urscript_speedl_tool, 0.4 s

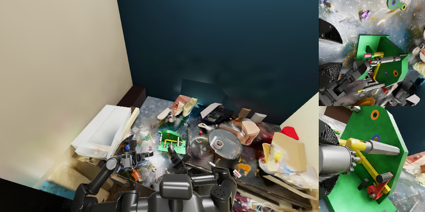R 107 1133 548, -24 34 91, 65 75 -11, 54. L -80 1008 446, 57 67 48, 81 -55 -20, 35. Camera 1192, 0 71 70, 100 0 0

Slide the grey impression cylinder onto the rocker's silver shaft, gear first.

speedl(in_tool([0.008, 0.001, 0.016, 0.00, 0.00, 0.00]), a=5) # right
rq_move(222) # right
speedl(in_tool([0.000, 0.000, 0.000, 0.00, 0.00, 0.00]), a=5) # left
rq_move(167) # left
